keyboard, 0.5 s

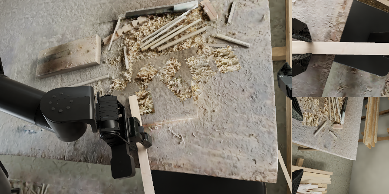R 134 498 220, -17 59 79, 98 2 19, 95. L -305 697 79, -11 98 -17, -97 -15 -19, 25. Camera 715, -36 88 30, 92 38 0

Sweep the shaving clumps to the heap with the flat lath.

L> d68 w5 q10 x25
